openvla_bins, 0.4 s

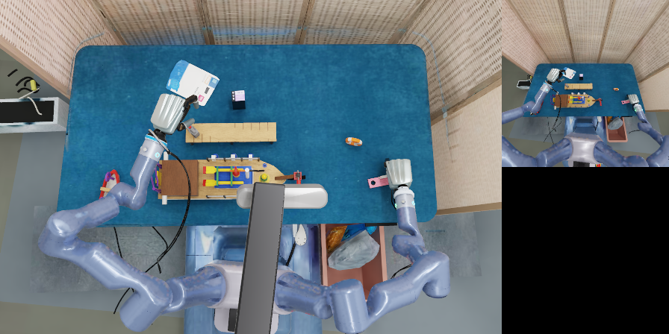R 512 29 1409, 0 17 99, -20 -97 17, 39, tips -34 80 132, -33 140 133, -28 83 92, -42 84 79, -72 98 93. L -169 -155 1133, 66 -2 75, 28 -92 -28, 30, tips 17 80 124, 14 133 126, 15 85 84, 29 85 71, 58 99 87. Camera 1422, 0 -17 -99

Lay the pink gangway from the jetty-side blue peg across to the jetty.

128 128 127 129 128 128 0 131 135 124 131 113 124 128 128 128 128 128 128 128 128 128 128 128 128 128 128 128 94 128 128 128 128 128 128 128 128 128 128 128 128 128 128 128
